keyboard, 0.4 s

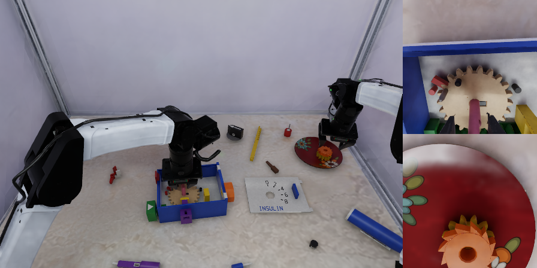R 431 598 654, 6 98 19, 97 -1 -26, 58. L -57 590 481, -5 99 16, 99 3 11, 28. Camera 665, 0 64 77, 100 0 0

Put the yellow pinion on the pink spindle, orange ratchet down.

R> d2 f23 w5 L> r14
